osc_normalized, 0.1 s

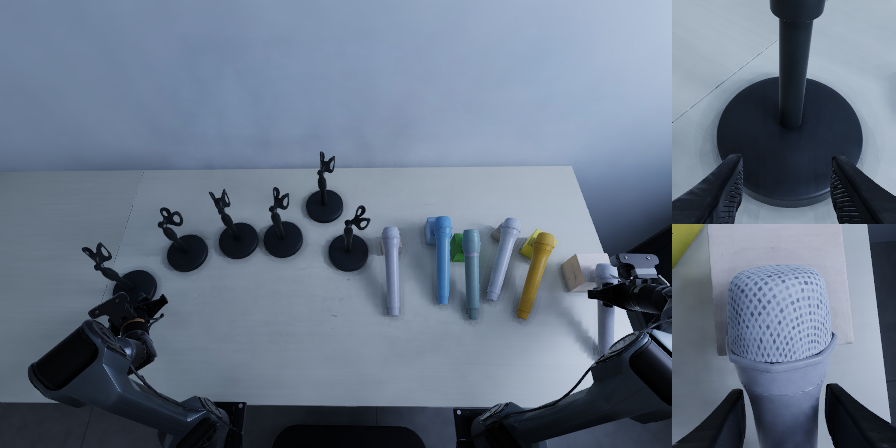R 303 -616 94, 39 -2 -92, -4 -100 0, 46. L 274 557 54, 67 51 -54, 60 -80 -1, 48. Camera 4 1 967, 48 4 -87, 2 -100 -3

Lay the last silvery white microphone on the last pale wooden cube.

[0.001, 0.002, 0.001, 0.008, -0.001, 0.000, -0.05, 0.001, 0.004, -0.005, 0.000, 0.000, 0.000, 0.04]
